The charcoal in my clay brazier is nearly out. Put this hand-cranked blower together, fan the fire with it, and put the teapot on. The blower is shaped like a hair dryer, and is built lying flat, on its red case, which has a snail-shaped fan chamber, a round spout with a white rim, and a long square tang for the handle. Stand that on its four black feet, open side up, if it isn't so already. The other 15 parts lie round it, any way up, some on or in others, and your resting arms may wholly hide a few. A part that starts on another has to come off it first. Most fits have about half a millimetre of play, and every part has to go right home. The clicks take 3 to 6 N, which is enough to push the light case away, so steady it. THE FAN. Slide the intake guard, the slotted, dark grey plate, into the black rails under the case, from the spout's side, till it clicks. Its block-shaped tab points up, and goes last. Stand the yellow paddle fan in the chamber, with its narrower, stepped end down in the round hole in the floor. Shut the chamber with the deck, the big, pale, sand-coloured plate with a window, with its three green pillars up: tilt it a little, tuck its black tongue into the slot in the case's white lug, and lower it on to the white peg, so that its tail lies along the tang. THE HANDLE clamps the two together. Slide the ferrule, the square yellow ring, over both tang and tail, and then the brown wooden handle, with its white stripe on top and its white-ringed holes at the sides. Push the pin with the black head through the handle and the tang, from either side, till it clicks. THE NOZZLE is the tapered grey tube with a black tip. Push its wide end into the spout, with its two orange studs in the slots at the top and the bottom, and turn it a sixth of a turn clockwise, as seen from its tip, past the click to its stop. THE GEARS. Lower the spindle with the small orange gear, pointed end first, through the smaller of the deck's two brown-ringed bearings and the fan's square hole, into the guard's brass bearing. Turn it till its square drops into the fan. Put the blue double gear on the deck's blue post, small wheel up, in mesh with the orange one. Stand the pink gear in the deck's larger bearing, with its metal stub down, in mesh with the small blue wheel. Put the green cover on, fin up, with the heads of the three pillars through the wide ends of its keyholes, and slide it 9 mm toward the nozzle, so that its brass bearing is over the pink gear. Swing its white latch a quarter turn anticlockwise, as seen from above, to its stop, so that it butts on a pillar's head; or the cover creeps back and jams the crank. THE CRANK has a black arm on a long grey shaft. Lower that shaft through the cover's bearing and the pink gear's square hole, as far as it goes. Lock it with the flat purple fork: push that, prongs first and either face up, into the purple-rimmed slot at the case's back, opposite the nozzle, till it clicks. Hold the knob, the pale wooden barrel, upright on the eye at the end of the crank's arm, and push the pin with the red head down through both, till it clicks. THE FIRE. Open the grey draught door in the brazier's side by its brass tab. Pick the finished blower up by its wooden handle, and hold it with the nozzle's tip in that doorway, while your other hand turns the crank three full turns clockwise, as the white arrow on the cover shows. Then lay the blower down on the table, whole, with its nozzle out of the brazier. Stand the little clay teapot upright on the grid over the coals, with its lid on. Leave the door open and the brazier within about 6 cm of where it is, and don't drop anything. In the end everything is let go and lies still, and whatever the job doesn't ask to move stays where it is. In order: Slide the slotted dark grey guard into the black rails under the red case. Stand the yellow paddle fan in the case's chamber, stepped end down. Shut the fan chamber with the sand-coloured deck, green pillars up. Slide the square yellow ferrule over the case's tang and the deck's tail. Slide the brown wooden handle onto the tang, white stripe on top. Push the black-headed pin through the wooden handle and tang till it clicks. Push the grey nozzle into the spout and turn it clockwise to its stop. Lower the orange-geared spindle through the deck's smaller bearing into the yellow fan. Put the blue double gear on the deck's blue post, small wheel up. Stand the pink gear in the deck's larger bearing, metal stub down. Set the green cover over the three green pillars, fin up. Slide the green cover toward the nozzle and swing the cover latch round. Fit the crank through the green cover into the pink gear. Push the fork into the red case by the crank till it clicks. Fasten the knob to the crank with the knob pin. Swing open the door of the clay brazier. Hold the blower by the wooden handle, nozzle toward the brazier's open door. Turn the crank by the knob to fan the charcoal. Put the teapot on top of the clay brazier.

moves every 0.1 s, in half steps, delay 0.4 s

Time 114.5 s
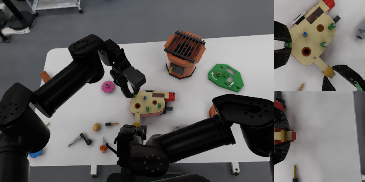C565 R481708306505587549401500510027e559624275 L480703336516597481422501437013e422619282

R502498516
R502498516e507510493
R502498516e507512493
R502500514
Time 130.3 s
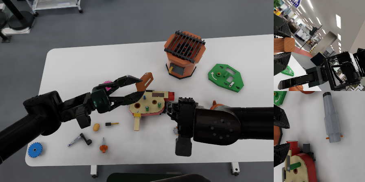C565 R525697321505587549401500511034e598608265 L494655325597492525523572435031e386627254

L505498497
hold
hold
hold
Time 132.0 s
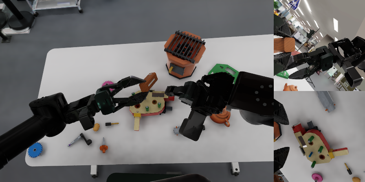C565 R518676322465587534419454536051e611602252 L497654324596488525526571434031e388628255

R489448508489514535500
R490448511491516535500
R491448509489516533500
R489450508489514533500
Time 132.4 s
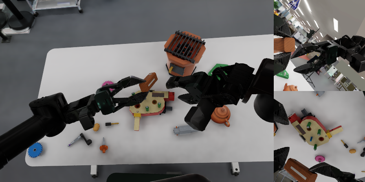C565 R516667323450581532435441547051e614601248 L497654324596488525526571434031e388628255

R484450510491514535500
R482474511492510523500
R484494510496506512500
R481502507497502506500
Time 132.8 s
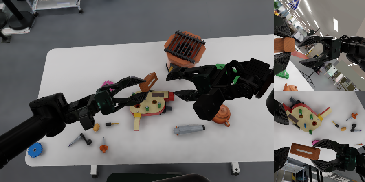C565 R512656324433567531459431560051e617601244 L497654324596488525526571434031e388628255

R483502505497502504500
R483500507499502506500
R485500508499502506500
R485502506
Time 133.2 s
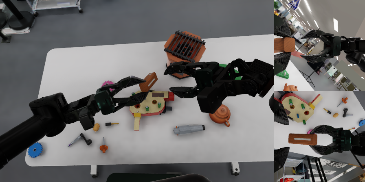C565 R510653326427560533470429564051e617602243 L497654324596488525526571434031e388628255

R487500504499500504500
R493500503
R498500502
R496498499
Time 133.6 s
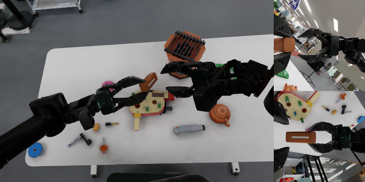C565 R507654327426558533473429565051e616603245 L497654324596488525526571434031e388628255

R496496499
R496498499
R496498499
hold
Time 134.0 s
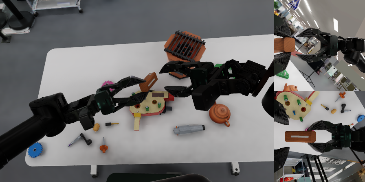C565 R506654328425558533474429565051e615604246 L497654324596488525526571434031e388628255

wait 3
R483512505498500500500
R468522511
R468524509
R476524509
R482520509
R485518506
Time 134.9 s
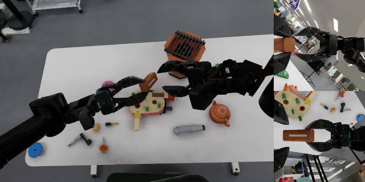C565 R502655329425557533474429566051e614605248 L497654324596488525526571434031e388628255

R489516506
R491514505
R495510503
R495512503
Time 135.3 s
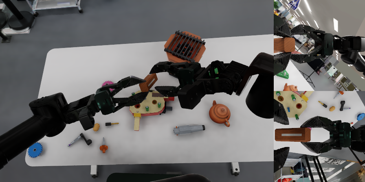C565 R498658331425557533474429566051e611607252 L497654324596488525526571434031e388628255

R493514505
R491514503
R496510501
R500506500
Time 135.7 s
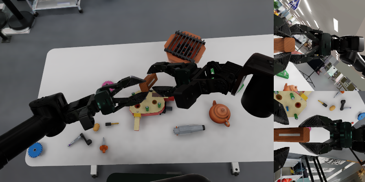C565 R496660332425557533474429566051e609608253 L497654324596488525526571434031e388628255

R502506500498500500460
R502504500498500500460
R500504500498500500460
R500500500500500500469
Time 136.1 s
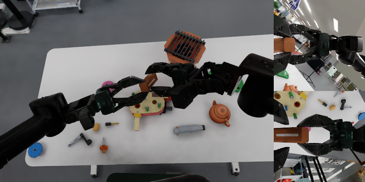C565 R495661332425557532474429566051e608609254 L497654324596488525526571434031e388628255

R500500500500500500469
R500500500500500500469
hold
hold
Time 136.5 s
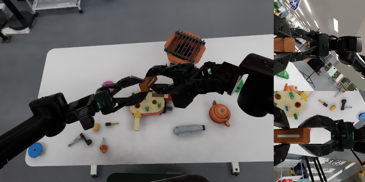C565 R495661332425558532474430566031e608609254 L496654324596488525526571434032e388628255

hold
hold
L502500500500500500514
L502500500500500500508
L500500500500500500507
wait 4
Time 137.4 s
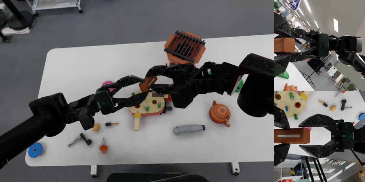C565 R495662332425558532474430566031e608609254 L496654324596488525526571434038e387628255

L488502496
L479502495
L463506492
L457506493
L462508494
L470506495
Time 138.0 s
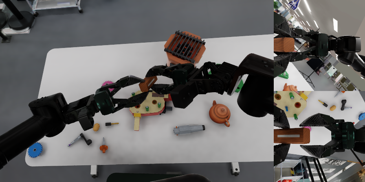C565 R495662332425558532474430566031e608609254 L495653323596488524526571434039e387628254

L474504496
L476504498
L480504499
L482502499
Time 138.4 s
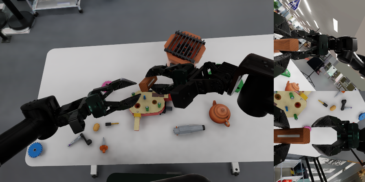C565 R495661332425558532474430566031e608609254 L488654321596488524526571434039e385627252

L482502499
L482502499
L486502500
L492502501
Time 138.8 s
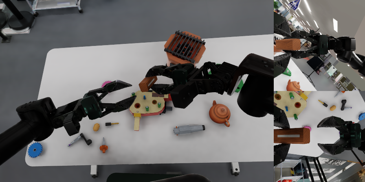C565 R495661332425558532474430566031e608609254 L485655320596488525526571434039e384627251

L496502501
L496500501
hold
hold
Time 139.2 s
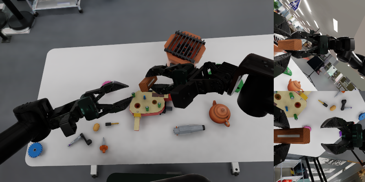C565 R495661332425558532474430566031e608608254 L483655320596488525526571434039e383626250

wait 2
R510476485499494494490 L486510502498502510500
R522452473498490488490 L473518504497506518500
R509440465501484482490 L478520513496506526500
R487446455500480476490 L491524517495508530500
R479462464501484482490 L500512512497508522500
R474472460502484484490 L502510512497506522492
R474488443499484478490 L502518512496508528492
